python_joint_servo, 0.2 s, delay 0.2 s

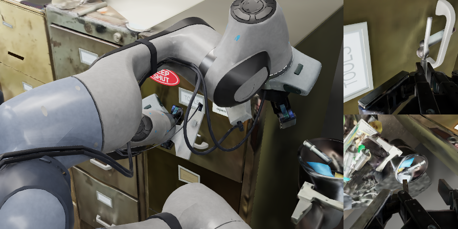R joints -27 -71 36 -163 43 127 27, 373 -324 1468, 55 -2 -84, 61 69 38, 51. L joints 58 -71 -113 -132 -34 172 -144, 503 26 1216, 81 19 -55, -55 -3 -83, 10. Camera -412 -583 1983, 69 48 -55, 57 -82 0
right.servo_j([-0.463, -1.244, 0.622, -2.839, 0.750, 2.214, 0.465])
right.gripper.move(0.051)
left.servo_j([1.008, -1.243, -1.966, -2.305, -0.602, 3.007, -2.507])
left.gripper.move(0.010)

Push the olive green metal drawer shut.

right.servo_j([-0.463, -1.243, 0.622, -2.839, 0.750, 2.215, 0.465])
right.gripper.move(0.050)
left.servo_j([1.032, -1.351, -1.998, -2.248, -0.632, 3.017, -2.551])
left.gripper.move(0.000)
